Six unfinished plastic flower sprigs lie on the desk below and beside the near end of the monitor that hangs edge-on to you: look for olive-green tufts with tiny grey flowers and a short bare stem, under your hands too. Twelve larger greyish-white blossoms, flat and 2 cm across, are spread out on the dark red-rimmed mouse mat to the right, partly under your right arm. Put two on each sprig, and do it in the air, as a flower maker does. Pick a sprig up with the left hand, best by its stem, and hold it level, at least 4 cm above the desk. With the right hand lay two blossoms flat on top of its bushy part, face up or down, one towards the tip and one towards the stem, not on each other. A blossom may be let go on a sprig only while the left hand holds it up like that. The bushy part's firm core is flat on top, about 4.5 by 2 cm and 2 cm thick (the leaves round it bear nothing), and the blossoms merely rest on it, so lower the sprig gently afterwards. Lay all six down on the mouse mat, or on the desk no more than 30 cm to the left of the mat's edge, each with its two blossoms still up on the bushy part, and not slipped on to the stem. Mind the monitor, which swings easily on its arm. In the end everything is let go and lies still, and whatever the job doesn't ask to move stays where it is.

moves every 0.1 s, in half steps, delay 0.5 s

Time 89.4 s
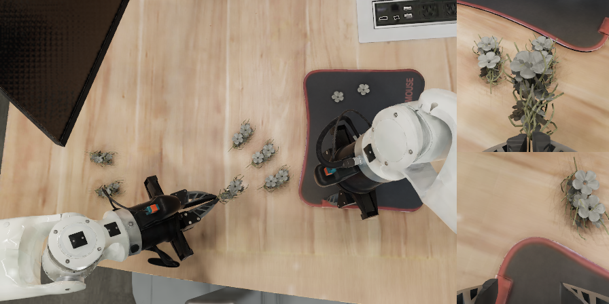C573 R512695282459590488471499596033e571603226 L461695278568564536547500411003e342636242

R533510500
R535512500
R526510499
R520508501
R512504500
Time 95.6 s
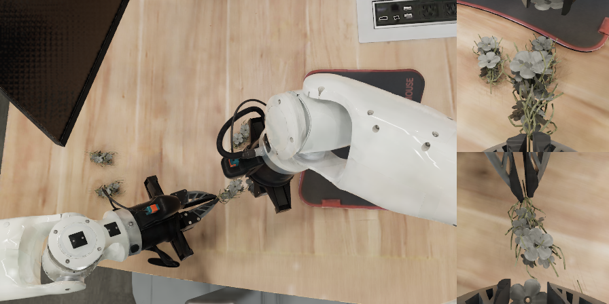C573 R479685283460591488472501596019e566603248 L461695278568564536547500411003e342636242

R475504494
R457508485
R446512481
R450514480
R459518485
R478518490
R493518493
R500512500
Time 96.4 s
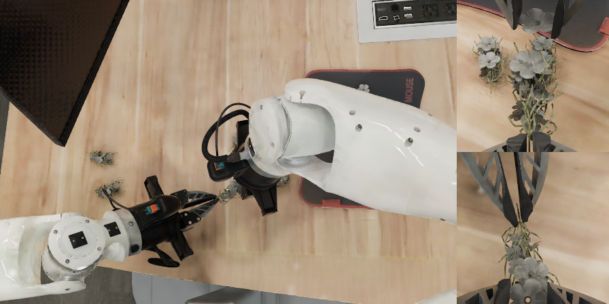C573 R473686282460591488472500596019e564603252 L461695278568564536547500411003e342636242

R500506498
R500502500500498500515
R500502500500498500515
R500502500500498500513
hold
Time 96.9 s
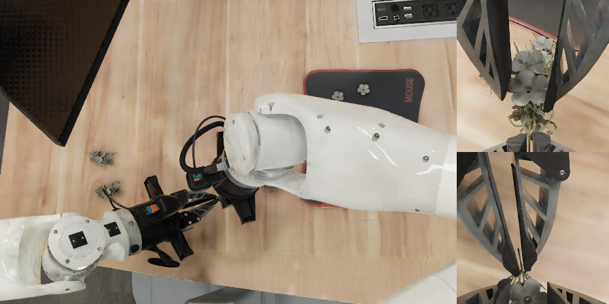C573 R466689280460591488472500596019e561606259 L461695278568564536547500411003e342636242

hold
hold
hold
hold
hold
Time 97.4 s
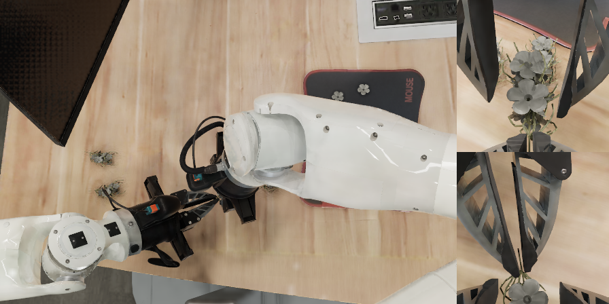C573 R466690280460591488471500596033e560606259 L461695278568564536547500411003e342636242

R502488500
R502476500
R522474510
R544480517
R559490524 L500508500
R561496524 L500514500
R537498516 L500512498
R522498510 L499528496
R519498507 L502540498
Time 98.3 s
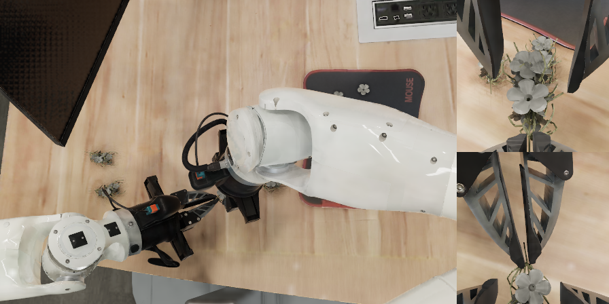C573 R469686280460591487470501595033e562604257 L461695278568564536547500411003e343636242

R520500509 L497538496
R509500505 L500528498
L500528498
L499526496
L499522496
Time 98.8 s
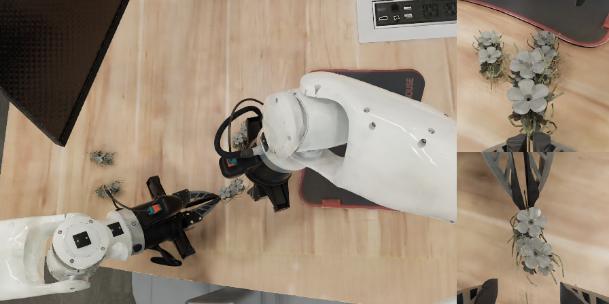C573 R479685284460591487470500595033e566603249 L462699278568563536547500412003e343637242

L501516496
L499514496
L499514496
L500514498
L502510498
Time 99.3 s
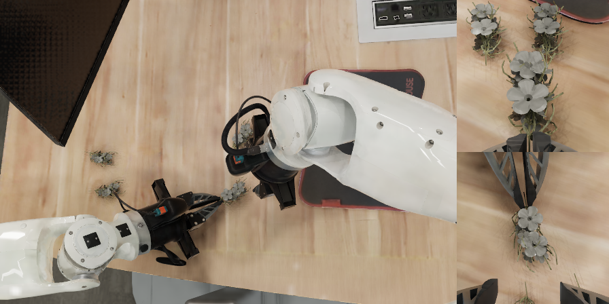C573 R481685284460591487470500596033e566602248 L461705278568564536547500412003e344639242

L502508498
L501508496
L499508496
L499504496
hold
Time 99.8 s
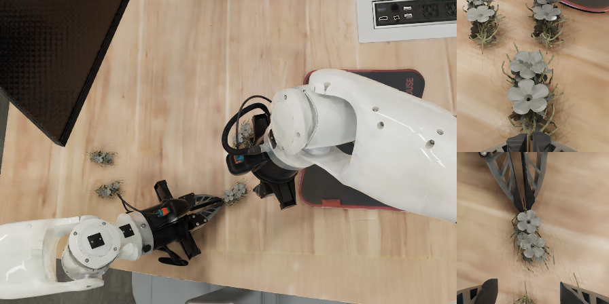C573 R481685285460591487471500596033e566602247 L461708278568564536547500412003e345640242

hold
hold
hold
hold
hold
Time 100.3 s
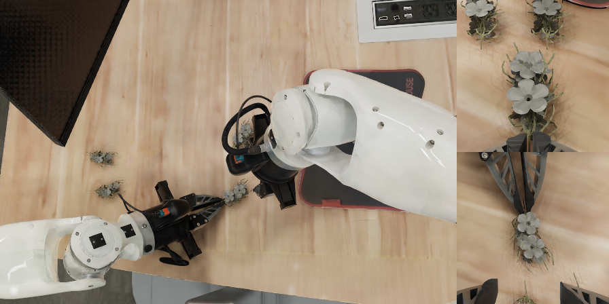C573 R481685285460591487471500596033e566602247 L461709278568564536547500412003e345640242

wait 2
R513504504 L500500500500500500521
R526506508 L500500500500500500521
R545512516 L500500500500500502515
R558516520500498500500
R565520523 L491492495
R565520523500498500500 L482484491
R565520521 L465470484500506500500
R562520520 L455456477500512500500
R541514511 L463466488500508500500
R543514513500498498500 L462478503500510500500
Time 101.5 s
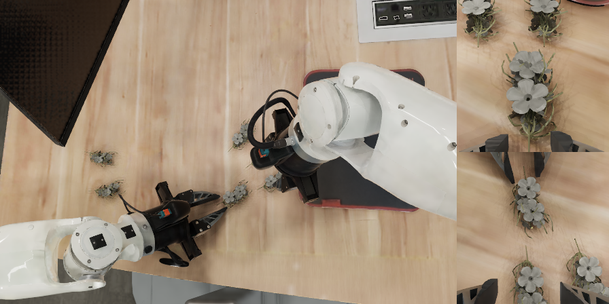C573 R491688288459590487469500595033e568602243 L461709278568564536546500411023e345640242

R556516517 L447484513500516500500
R569520521500498500500 L434490532502516502500
R568522519 L434496540505514503500
R566522519498498498500 L434500542503514504500
R567522521 L436500540502514502500
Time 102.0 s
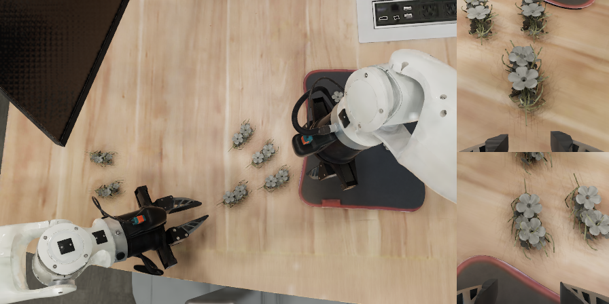C573 R504691292460591487468499595033e569603239 L453702273571564530540499408023e338630237

R565520521 L435500544502514502500
R568520519500498500500 L434502542502514502500
R566520519 L435500544502514502500
R567522521500498498500 L432500542502514502500
R564522519 L432500542502514502500
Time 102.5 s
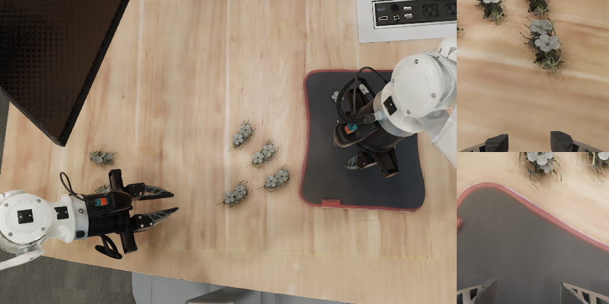C573 R520696297460590485465499594033e569603239 L439701278575564519525499403023e333618233

R564520519498498500500 L434500542503514504500
R553516515 L436500542503514504500
R541514511 L438498541502516502500
R519508505 L436500542502514500500
R506504501 L437498544502514500500
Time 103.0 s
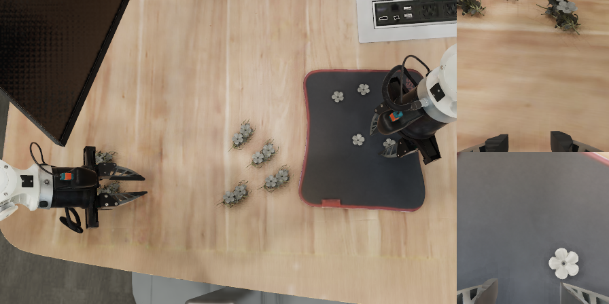C573 R536700303461591485462499593033e568604243 L424701286577563507510499401023e332614232

L436500542502514502500
L438498543502514502500
L438500541502514502500
L444500540502512500500
L463500531502506500500
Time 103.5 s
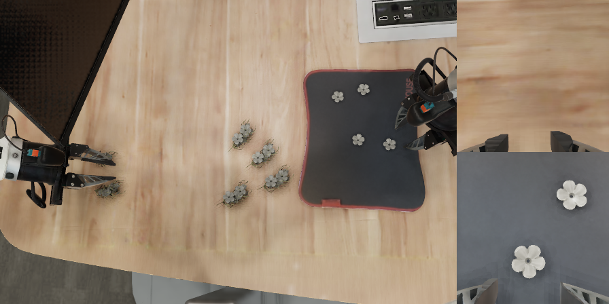C573 R546703306461591484462500592033e566605247 L408701294577564495495499400023e332615236

L472502525502504500500
L473504521500506500500
L473504521500506500500
L479502520
L485500517502502500500
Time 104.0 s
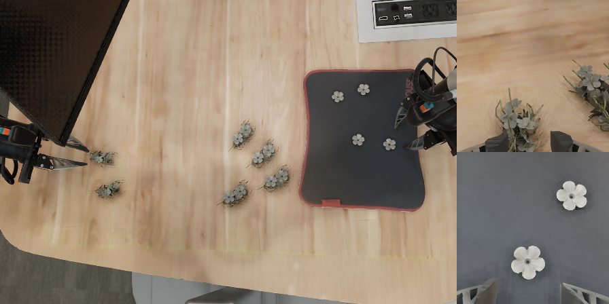C573 R546703306461591484462500592033e566605247 L393701301575564485481500402023e335618243

L492498512
L494498511502502500500
L494500511
L494500511500502500500
L494500511e507492519
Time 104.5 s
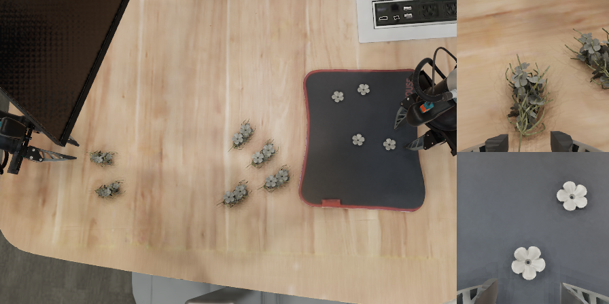C573 R546704306461590484462500592033e566605248 L387703304574564481476499403023e338621248

L492500514e505490519
L491502508500502502500
L495500505
L501498506
L501498504
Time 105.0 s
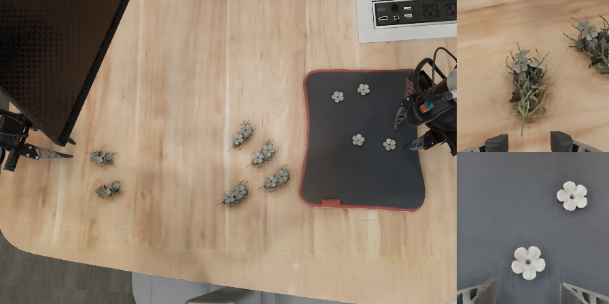C573 R546704306461590484462500592033e566605248 L385704306574564479474499404023e339622250

L503498504
L503498504
hold
hold
hold
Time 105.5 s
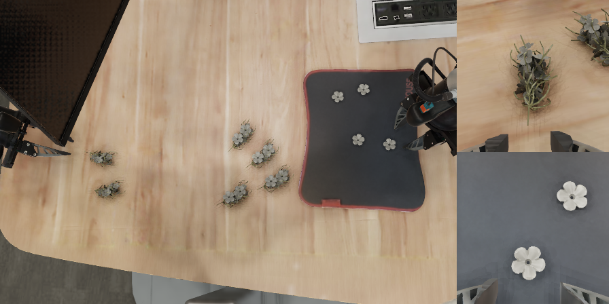C573 R546704306461590484462500592033e566605248 L383704307573564479473499404023e340621253

R493508497 L510506498
R489514494 L519514495
R482524491 L529522491
R480530489 L534528488
R484524491 L527522489
R491516493 L516516489
R493510497 L509510494
R493508497 L509510494
R498506498500500498466 L506506497500500500477
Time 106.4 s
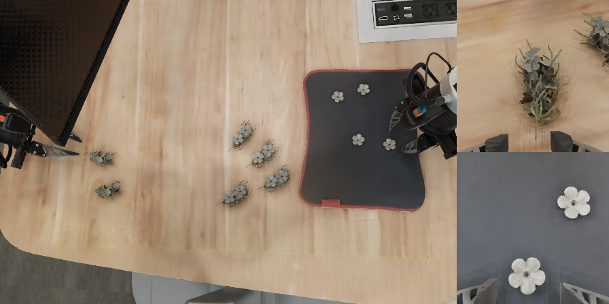C573 R544707305460590484462499593033e566606248 L388707307574565480473500404023e341621253

R500504498500500498466 L501504496500500500477
R500502498500500500480 L499502496500500500490
R500502498500500500482 L497502496
R502502498500500500482 L495502497e501492504
R502502498500500500482 L496502499
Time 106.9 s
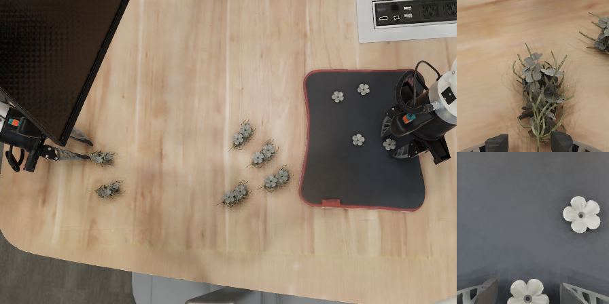C573 R541710304460590484462500592027e566607248 L392709306574564479473500404017e341623253

R500488498 L496490499
R500472498 L498476498
R484452503 L510454498500496498498
R466438504 L522438498502494498498
R443452502 L543456492502486498498
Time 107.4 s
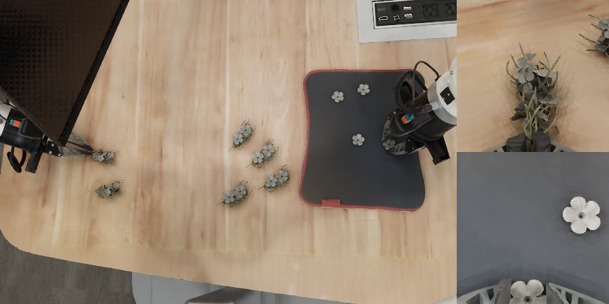C573 R541710304461590484462500592019e566607248 L392710306574564479473501404003e341622253

R433470499 L561480487502480498498
R428480496 L569496476500478498498
R433478498 L568500472500478498498
R431478498 L568498472500480498498
R431478498 L568498472498480498498
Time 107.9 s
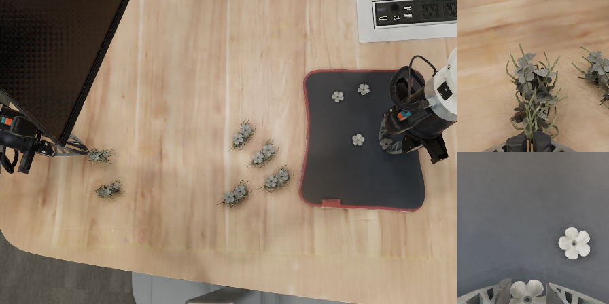C573 R537702303461591483462501593019e567604245 L394702304574565482477499403003e338618249

R428478496 L568498472498478498498
R428478496 L568500470500478498498
R428478496 L568500470500478498498
R430480496 L568498470497478496498
R430480496 L568498470497478496498
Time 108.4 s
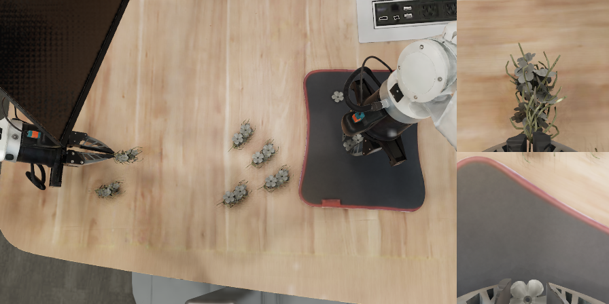C573 R520697301461591483462501593019e567603244 L410700301576565499498501400003e334615241

R430478496 L568500472498476498498
R428478496 L570496472498478498498
R428478496 L572494469497478496498
R430480496 L571490474497478496498
R437480497 L565490475495480497498
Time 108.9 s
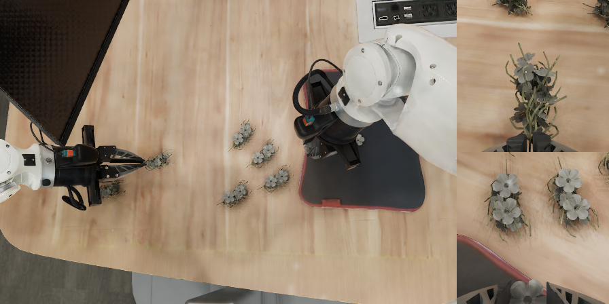C573 R503693299461591483462501593019e566603248 L426700296575565516519502402003e333615238

R459486499 L544490482498488498498
R467488500 L534492488498490498498
R467488500 L533490492498488498498
R465488500 L535488490498490498498
R474490501 L527492491498492498498
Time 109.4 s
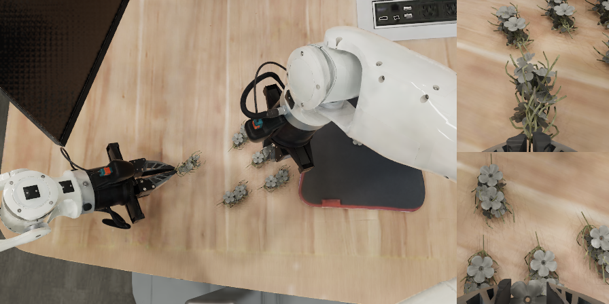C573 R485689297461591483462501593019e563603256 L442699292570564531540501408003e335620240

R478490502 L521494492
R482492501 L517496493498496500498
R486492500 L513496496500496500498
R488494500 L513496494500496498498
R486494502 L511496496
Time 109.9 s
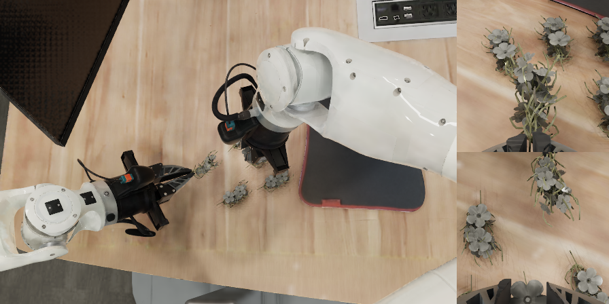C573 R477687297461591483462500592019e560603260 L450697290567564538549501413003e338625243

R486494502 L511496494498496498498
R488494502 L511498496
R492494501 L507500495
R496496501 L503500495
R498496502 L501502496
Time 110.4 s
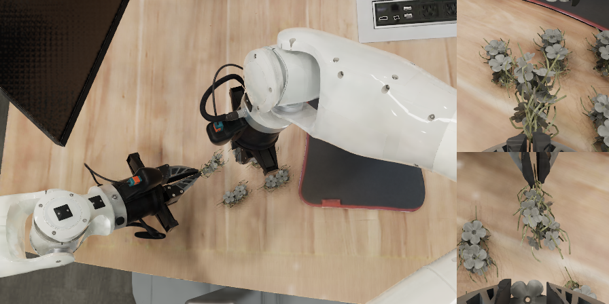C573 R473686296461591484462500592019e558603262 L453695290565564541552501415003e340628245

R498496502 L501502496
R498496502 L499502496
L499502496
hold
hold
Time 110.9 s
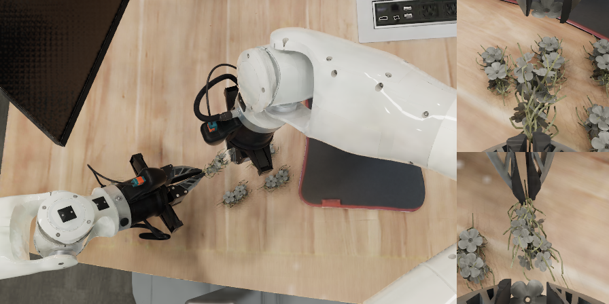C573 R472686296461591484462500592019e558603263 L455694290565564542554501416003e341629246

hold
hold
R487504496
R476508490500504500490
R467516483500506500490
R464522482500508500490
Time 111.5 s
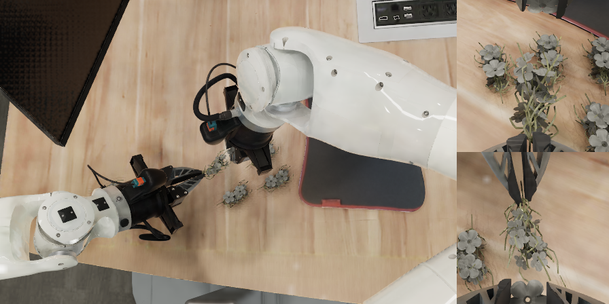C573 R471685296461590484462500592019e557603264 L455695289565564541554500416003e341629246

R477522486
R493518493
R500512498
R500506498
R500504498500498500516
R500504500500498500516
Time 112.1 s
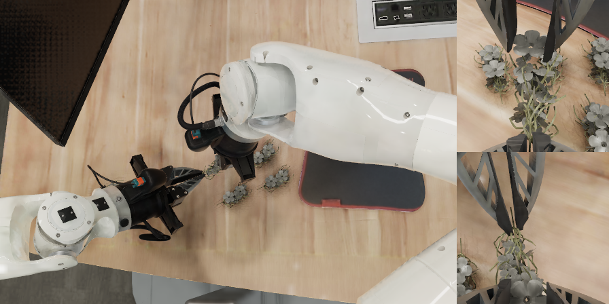C573 R465688294460591486466499594019e555604266 L455695289565564541554500416003e341629246

R502504500500500498513
R502502498
R502502498
hold
hold
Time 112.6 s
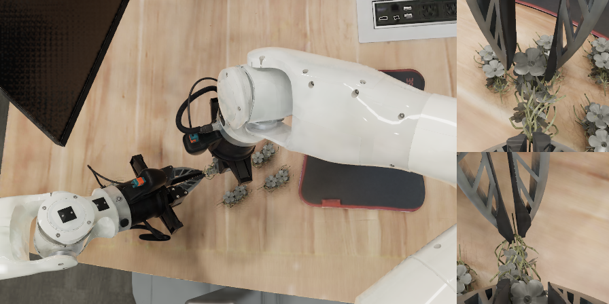C573 R464690294460590486466499594026e555605267 L455695289565564541554500416003e341629246

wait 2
R500488500
R500474502
R521472517
R544478531
R557492539
R558500541
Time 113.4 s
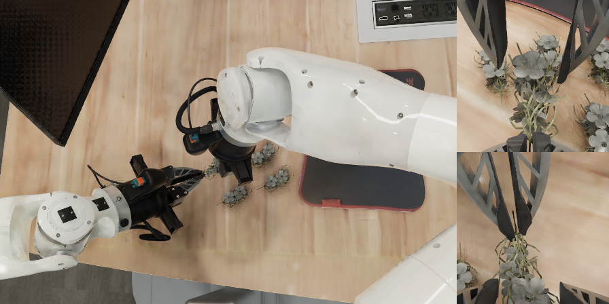C573 R464690294461591486466500594033e555605267 L455695289565564541554500416003e341629246

R557510539
R557514539
R557518537
R557520537
R557522535
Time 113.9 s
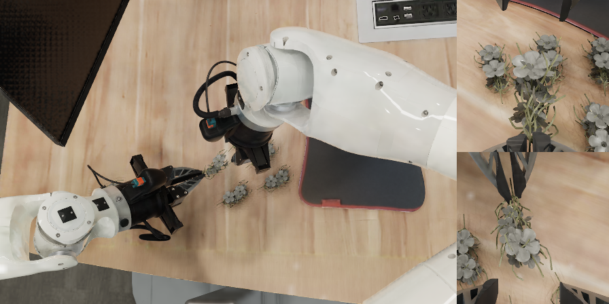C573 R473686298461591485465500594033e558603263 L455695289565564541554500416003e340629246

R557522535
R557520535
R559520534
R559522534
R557522535
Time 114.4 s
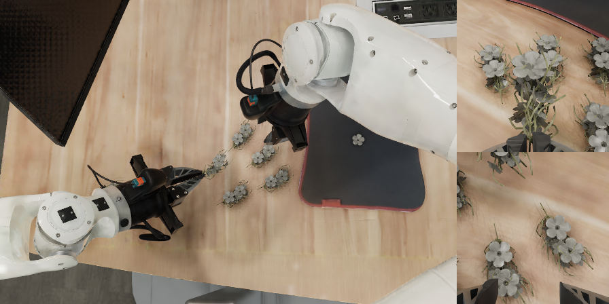C573 R487690307460591486465500594033e560603261 L455695289565564541554500416003e340629246

R557522535
R557522535
R557522535
R552518532
R534512520
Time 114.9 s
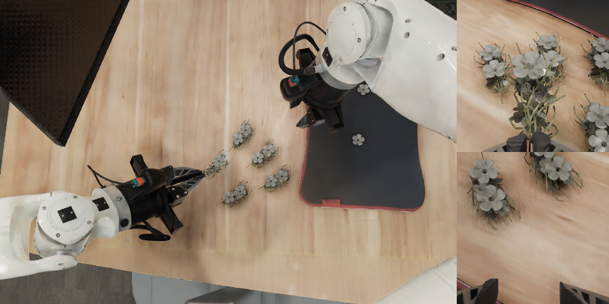C573 R501695316460591486466500594033e559604261 L455695289565564541554500416003e340629246

R527510518
R523510516
R525508516
R520506513
R516506511
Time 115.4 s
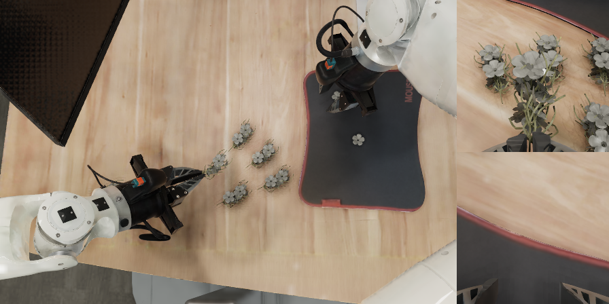C573 R514700324461591486466500594033e557607264 L455695289565564541554500416003e340629246

R507504507
R507502505
R507502507
R512504508
R510504508
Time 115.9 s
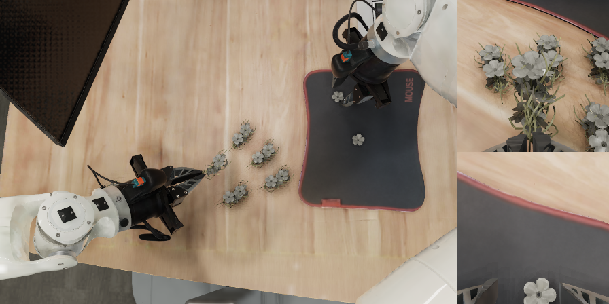C573 R520702327461591486466500594033e555608266 L455695289565564541554500416003e340629246

R507502507
R503500504
hold
hold
hold
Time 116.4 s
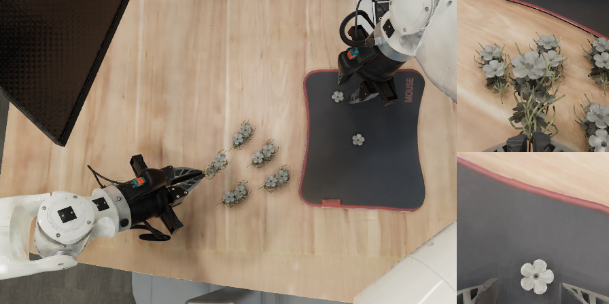C573 R523703329461591486466500594033e554609267 L455695289565564541554500416003e340629246

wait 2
R494506501
R490514500
R484524499
R481530497
R487524496
R493516497
